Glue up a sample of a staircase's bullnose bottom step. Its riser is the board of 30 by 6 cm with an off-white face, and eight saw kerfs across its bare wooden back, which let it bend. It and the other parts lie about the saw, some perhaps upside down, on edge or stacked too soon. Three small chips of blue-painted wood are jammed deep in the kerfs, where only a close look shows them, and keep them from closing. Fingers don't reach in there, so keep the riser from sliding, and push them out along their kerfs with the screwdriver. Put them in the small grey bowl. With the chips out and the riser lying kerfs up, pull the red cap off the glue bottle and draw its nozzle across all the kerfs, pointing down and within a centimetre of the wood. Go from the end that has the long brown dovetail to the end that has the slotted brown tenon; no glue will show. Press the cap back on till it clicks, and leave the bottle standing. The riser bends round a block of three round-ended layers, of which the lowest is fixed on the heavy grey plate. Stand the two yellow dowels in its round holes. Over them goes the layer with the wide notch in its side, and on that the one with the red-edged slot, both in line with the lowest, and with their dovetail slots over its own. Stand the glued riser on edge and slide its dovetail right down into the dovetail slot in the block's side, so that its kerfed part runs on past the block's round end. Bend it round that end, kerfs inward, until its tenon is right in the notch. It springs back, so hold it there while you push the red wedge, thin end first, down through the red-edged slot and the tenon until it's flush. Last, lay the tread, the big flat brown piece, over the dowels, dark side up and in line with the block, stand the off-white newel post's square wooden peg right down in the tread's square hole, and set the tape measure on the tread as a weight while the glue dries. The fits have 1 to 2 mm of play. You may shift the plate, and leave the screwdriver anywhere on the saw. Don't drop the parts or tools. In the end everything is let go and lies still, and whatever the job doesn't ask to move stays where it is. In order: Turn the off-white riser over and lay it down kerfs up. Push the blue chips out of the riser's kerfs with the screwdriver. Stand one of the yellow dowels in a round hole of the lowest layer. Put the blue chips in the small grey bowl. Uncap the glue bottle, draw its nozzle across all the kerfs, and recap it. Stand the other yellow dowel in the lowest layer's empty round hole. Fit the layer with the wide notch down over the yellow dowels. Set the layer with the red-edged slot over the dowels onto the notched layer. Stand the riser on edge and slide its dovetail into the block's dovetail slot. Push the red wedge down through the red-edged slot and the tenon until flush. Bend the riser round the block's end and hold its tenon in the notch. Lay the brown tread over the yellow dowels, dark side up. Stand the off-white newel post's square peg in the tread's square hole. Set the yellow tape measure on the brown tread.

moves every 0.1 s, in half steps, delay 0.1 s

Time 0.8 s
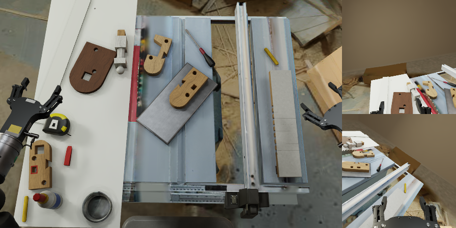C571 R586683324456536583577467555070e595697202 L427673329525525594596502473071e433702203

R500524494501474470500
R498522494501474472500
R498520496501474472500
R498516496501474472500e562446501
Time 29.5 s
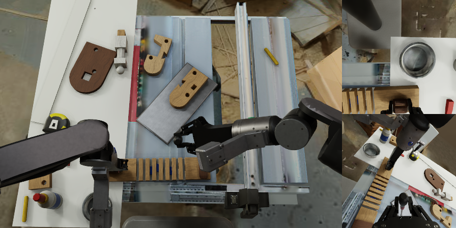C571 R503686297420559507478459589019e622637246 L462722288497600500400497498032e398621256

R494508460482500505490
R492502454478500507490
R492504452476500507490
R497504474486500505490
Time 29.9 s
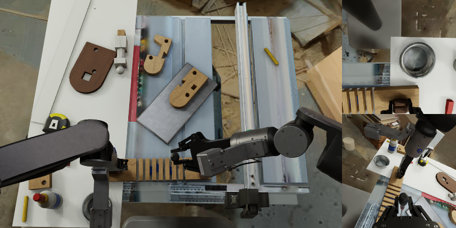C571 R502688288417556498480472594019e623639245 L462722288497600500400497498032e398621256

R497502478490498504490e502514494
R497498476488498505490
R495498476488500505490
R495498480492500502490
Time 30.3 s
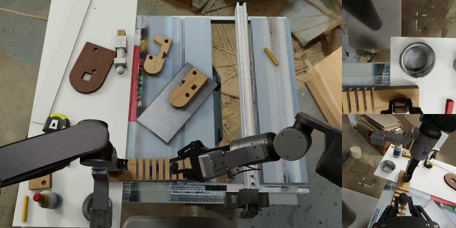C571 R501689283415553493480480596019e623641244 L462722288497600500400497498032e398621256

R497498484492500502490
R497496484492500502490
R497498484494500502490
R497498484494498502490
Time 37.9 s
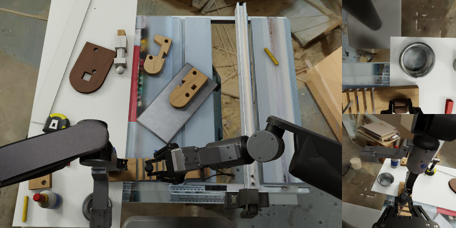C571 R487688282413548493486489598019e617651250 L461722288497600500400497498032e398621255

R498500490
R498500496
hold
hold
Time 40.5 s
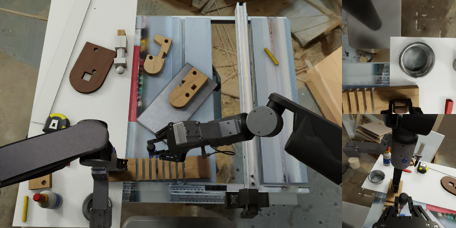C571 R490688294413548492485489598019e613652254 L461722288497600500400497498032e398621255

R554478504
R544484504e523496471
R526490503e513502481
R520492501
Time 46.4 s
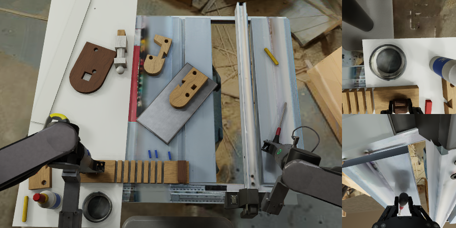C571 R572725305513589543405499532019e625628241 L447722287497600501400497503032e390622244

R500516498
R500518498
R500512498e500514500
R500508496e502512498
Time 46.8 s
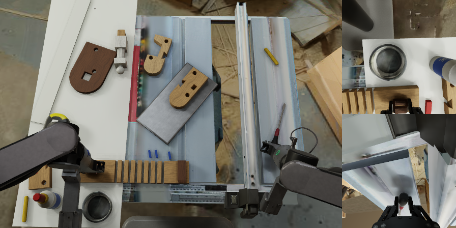C571 R572728305513589543405499531019e625629242 L447722287497600501400497503032e390622244

R502504498
hold
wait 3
R500502498498500500516 L500500500500500502539
R500502498498500500516 L500500500500500502539
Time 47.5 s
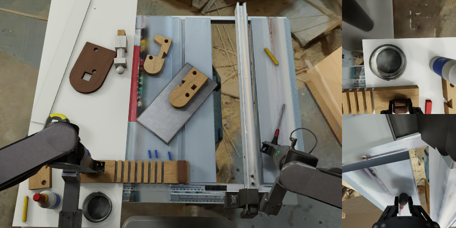C571 R572728304513589543405499531020e625630242 L447722287497600501400497502034e390622244

R500502500500500500513 L506500500500502498534
L508498500500502496514
L508498498
L508498498
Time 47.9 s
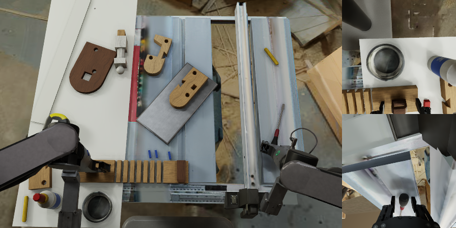C571 R572728304513590543405499531034e625630242 L446722287496600501400496503070e390622244

L508498500
L508498500
L508470500
L510444500
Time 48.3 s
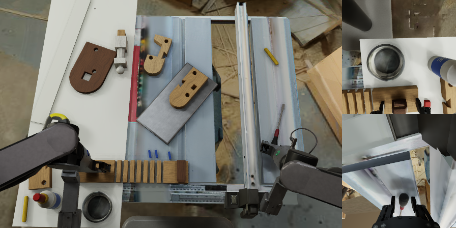C571 R572728304513589543405499531034e625630241 L446722287496600500400496503070e390622244

R495476488 L537444514502498498500
R493452478 L561460521
R491454486 L553474518
R501470522506488502500 L553488518502498498500
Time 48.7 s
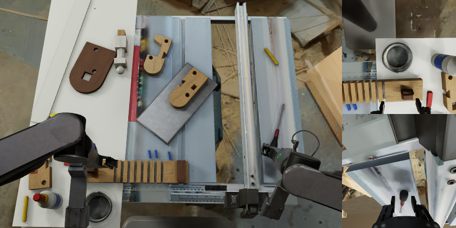C571 R572723301513590542405499531034e626629239 L453713288496600500400496501070e393618248

R508480550506478502500 L565494521e548468552
R516482553506482500500 L569498517500498496500e554466552
R519488559508482500500 L565496519
R519494565508478500500 L569498521500498498500
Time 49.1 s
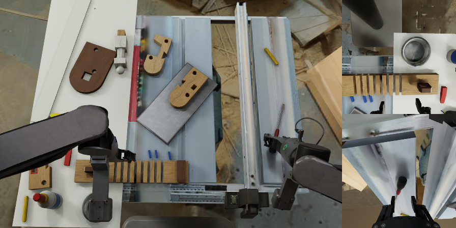C571 R572720310506588547401497517034e627628237 L465712292498600500400498499070e402613257

R523498561506482500500 L569498519500498498500
R521498561506482500500 L569506517500496498500
R519500565508478500500 L571514517e564490543
R519500561506480500500e498510506 L567516513500498496500e562490537
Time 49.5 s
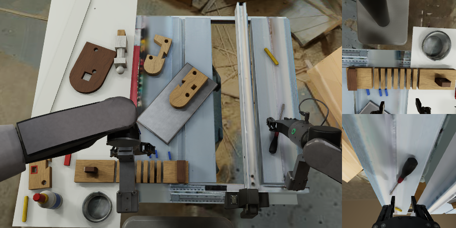C571 R575719323497585552400496500034e627627237 L478713296498600501400498496070e412612265

R521500559504480500500e496512510 L559524515
R517500565506478502500 L561534515500498498500
R519500561506482500500 L558536509498498498500
R519500561506480500500 L536520504
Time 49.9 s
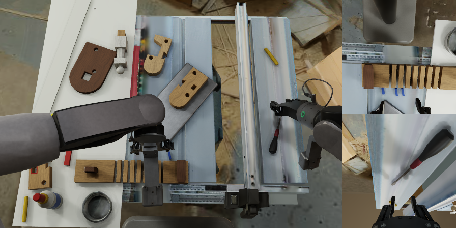C571 R578719335488583554401496484034e626628240 L489718300499600501400499494070e423612272

R517500567508476500500 L516504499
R521502559506482500500 L508498498
R519502559506482500500 L508498498
R519500561506478500500 L508498498e508488500
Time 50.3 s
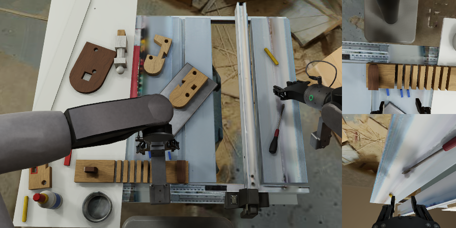C571 R580719348478580556406497467034e622628246 L491720300499600501400499494070e426614274

R521502557506482498500 L508498498e510488500
R516502535504492498500 L504498500
R509502526502492500500 L506498500
R507500528502490500500 L508498498
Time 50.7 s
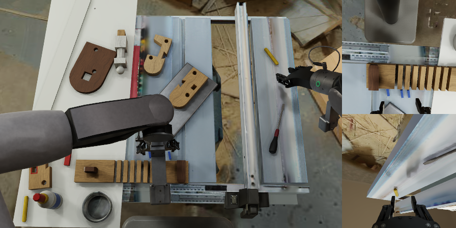C571 R583719357472578555410498456034e618629252 L491720300499600501400499493070e427613274

R511500530502492498500 L508496498
R507502524502492500500e489516515 L506496498
R507502520502494500500e490516510 L506498500
R505502516502496500500 L506498498
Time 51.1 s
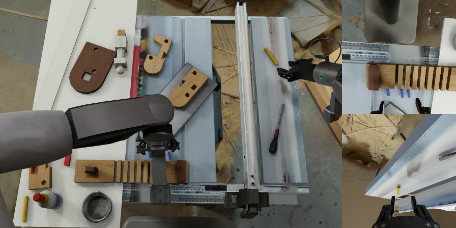C571 R584719362468578554413499450034e615631255 L492720300499600501400499493070e427613274

R503498516502496500500 L506498498
R503498516502496500500 L506498498
R505500516502496500500 L506498498
R505500512 L506498498
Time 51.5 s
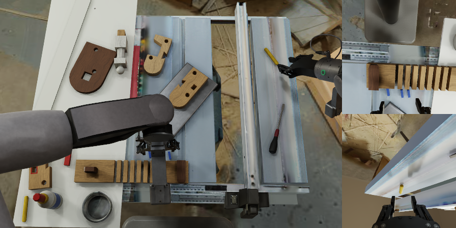C571 R584719365466577554415499447034e613632257 L492720300499600501400499493070e427613274

R504500506 L506498498
L504498500
hold
hold
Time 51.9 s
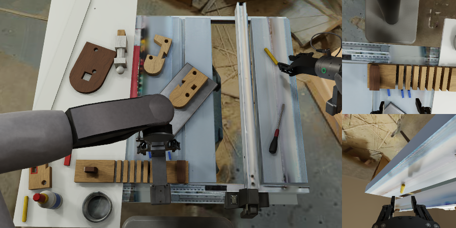C571 R585719366466577554415500447034e612633259 L492720300500600500400500494070e427613274

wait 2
R493518512500502500491 L502512500
R485532523500506500491 L502524500
R483528517500504500494 L498524498
R487522513 L498526498
R491520516500502500500 L498528500
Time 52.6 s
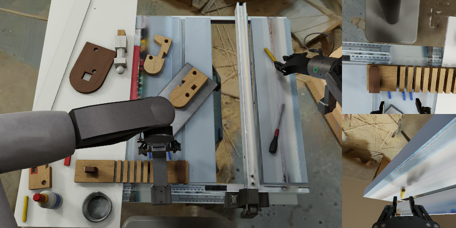C571 R583724369467577555414500449025e608636262 L493723300500600501400500494070e428614275

R489518513 L498526498
R488514511 L498518498
R492510508 L498512498e494518502
R492510508 L498510500e492518500
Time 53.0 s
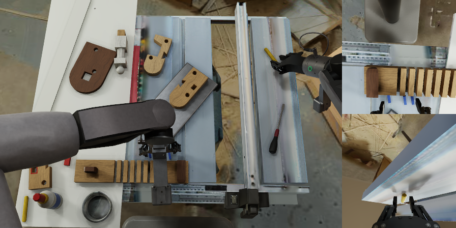C571 R581727371468577555414500449025e605638264 L493727300500600501400500494070e429617275

R494510508 L500510498
R494506506 L498506500
R496500502 L498508500
L498514500
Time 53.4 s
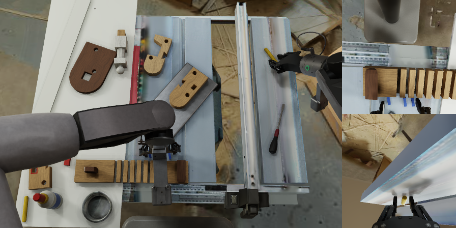C571 R581729373468577555414500449025e603640265 L493728300500600501400500494070e428619276

L498512498
L498508498
L498504500
hold
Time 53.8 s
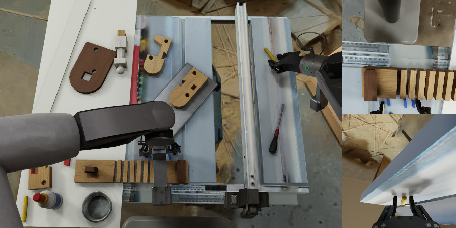C571 R580729373468577555414500449025e603640265 L492729300500600500400500494070e428619276

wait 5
R500500500500502500474 L500502498500498500460
R500500500500502500474 L500502498500498500460
R500500500500500502486 L498500496500500500460
R502498502502500500491 L500500496498500500460
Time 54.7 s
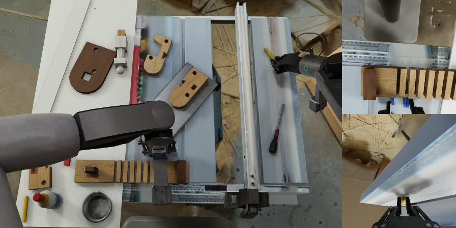C571 R580729372468577555413500450009e603640265 L492729301500600501400500493035e428619276

R504498504502500500491 L500498496498500500472
R500498502500500500491 L500498498500500500484
L502498498500502500484
L502498500500502500484
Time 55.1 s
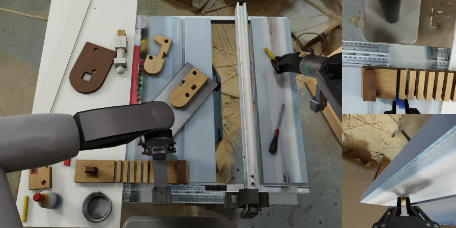C571 R580729372468577555413499450009e603640265 L492729300500600500400500493017e428619276

R500500502
hold
R500502502
hold
hold
hold
L500500500
hold
hold
L500502500
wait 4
R500472500 L500474500
R498440498498502502491 L498448504
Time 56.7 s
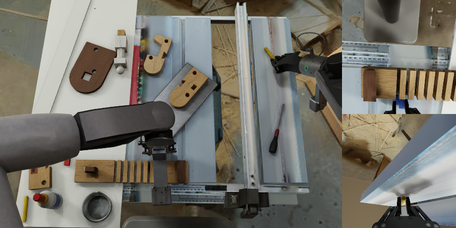C571 R580729372468577555413499450009e604640265 L492729300499600500400499494017e428619275

R488424503492512508491 L477440487498500498490
R476430503487520515491 L454448466494502498490
R468444501487520515491 L444468452490502500490
R474454501487518513491 L446484452492500500490
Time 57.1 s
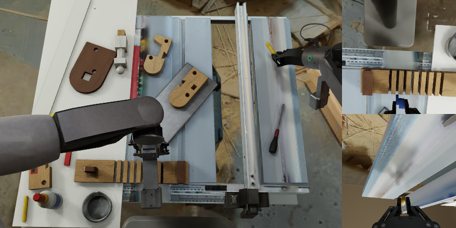C571 R577718371468580551409490460009e605634264 L486719295500600496400500494017e421614271

R476462501489516513491 L450494454492500498490
R478464503491516512491 L448496452492502498490
R476464499489516513491 L446498452490502500490
R476464499488516511491 L450498452490502500490
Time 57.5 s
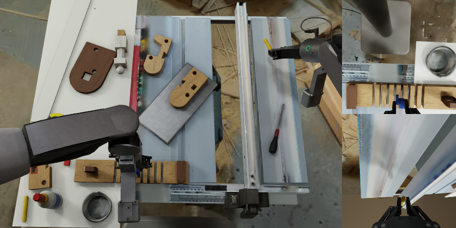C571 R573712370467582547406478474009e605632265 L476718286500600490400500496017e411612265

R476464501488516511491 L450498454492502500490
R476464501487516513491 L446498452492502500490
R478466503489516513491 L450498454492500498490e448520452
R478470503490516510491 L450498452492500498490e446524448
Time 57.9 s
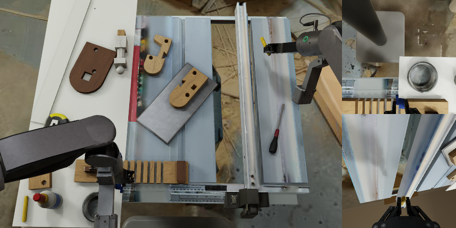C571 R568707369466584542406468488009e603631266 L465718276500599484400499497017e402613257

R478474499488518511491 L450500448490500498490
R478476501488516511491 L452500452490502498490
R476478501485518515491 L460514464494500498490
R472482499483524517491 L469528469496500500490
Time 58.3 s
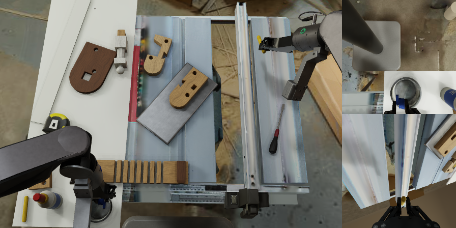C571 R563703368464585538409459504009e601631267 L455719267500598478400500499017e393617248

R470490497481526517491 L485536479
R468494495481524517491 L497538488e494536502
R470496497481524515491 L498522496e494532498
R470496497481524515491 L502508496
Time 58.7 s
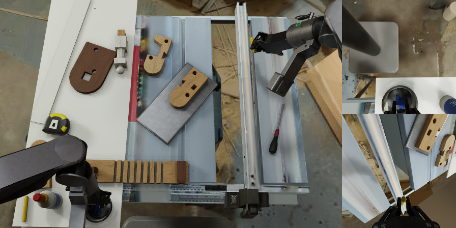C571 R557702367460586532417451528009e598632269 L452725264500597477400499499017e391622245

R468496497481526517491
R468496495481526517491
R470498495481524517491
R470496495481524517491
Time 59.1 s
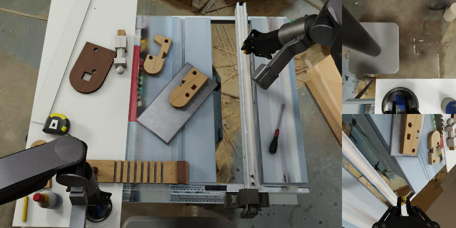C571 R550702366455585527431447550009e595633271 L452726264500597476400500499017e390623245

R470498495479526517491
R468496495479526517491
R468496495481524517491
R468496495481524517491
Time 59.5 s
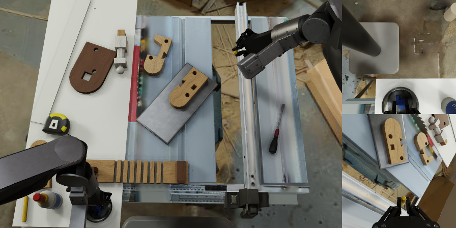C571 R544702364449583523449449570009e593635272 L452726264500597476400500499017e390623245

R468496493481524517491
R466496494481524517491
R466498494479524517491
R468500493479524519491
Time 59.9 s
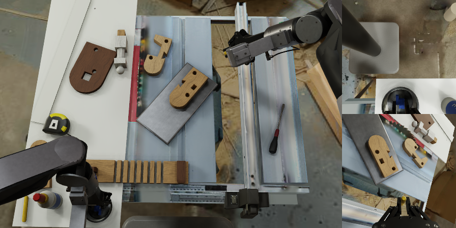C571 R537701363443579521470456585009e592638272 L452726264500597476400500499017e390623245

R466502494481526519491
R468506493481526517491
R468508491479524517491
R470510493479524517491
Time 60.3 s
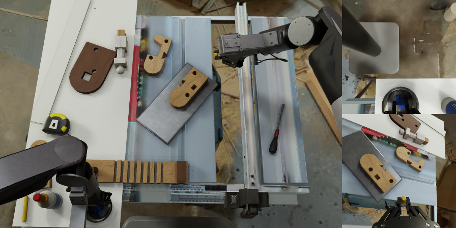C571 R531703362437575521493467594009e593641271 L452726264500597476400500499017e390623245

R468510493481524517491
R466512492481524519491
R472512493481522517491
R478510493485518513491
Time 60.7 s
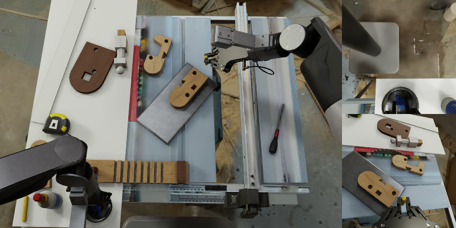C571 R524706360432570522513482598009e593645271 L452726264500597476400500499017e390623245

R480504497488516511491
R488500497492508506491
R492500498494506506491
R490500500494508506491
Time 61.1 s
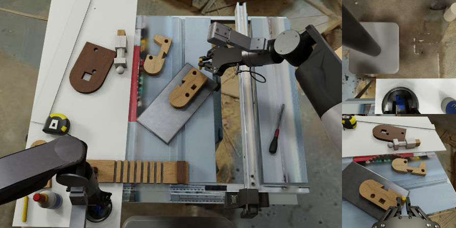C571 R521707359429567523523492597009e593647270 L452726264500597476400500499017e390623245

R488502499492510506491
R486500499492510506491
R488502499494510506491
R492500498496506506491
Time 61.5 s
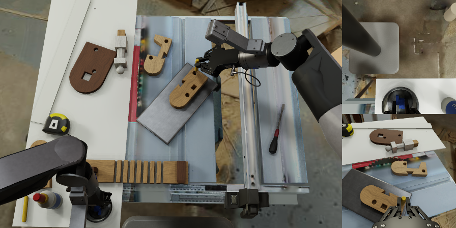C571 R518708359428565524530498595009e594649269 L452726264500597476400500499017e390623245

hold
R502496502
R502494504
R502494504
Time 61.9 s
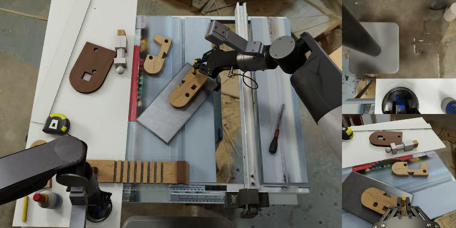C571 R518709359427564524532500595009e594650269 L452726264500597476400500499017e390623245

R500494502
R500494502
R500494502
R500494502
R500494502
R500494502
R500494502
R500496502
hold
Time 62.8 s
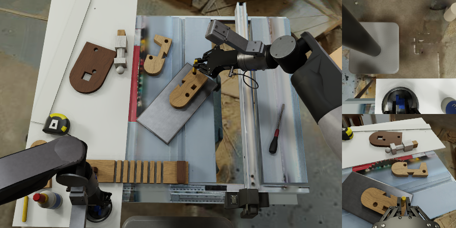C571 R518709359427564525532500595009e594650269 L452726264500597476400500499017e390623245

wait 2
R500506500500500502491 L500500500500500500514
R500514500500500506491 L500500500500500500509
R502520498 L500500500500500500507
R502522498
